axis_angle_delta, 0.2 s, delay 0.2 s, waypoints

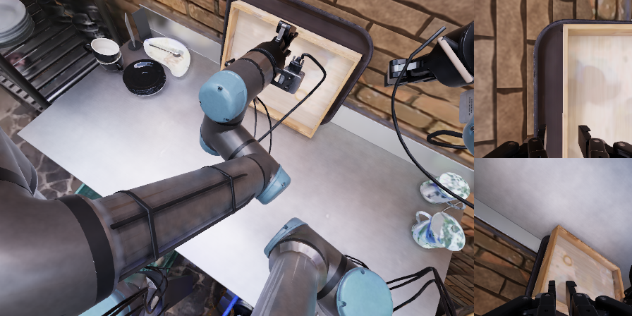R 373 -316 421, 49 0 -87, -2 100 -1, 15. L 566 -165 337, 77 -56 -30, -24 18 -95, 40. Camera 76 7 762, 41 -6 -91, -6 -100 3

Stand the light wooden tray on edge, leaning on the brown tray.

right position: 0.0 0.0 0.0; rotation: -0.01 -0.99 -0.11 0.2; gripper: 1.6
left position: -1.4 1.1 0.9; rotation: 0.85 0.37 0.38 0.2; gripper: 4.0
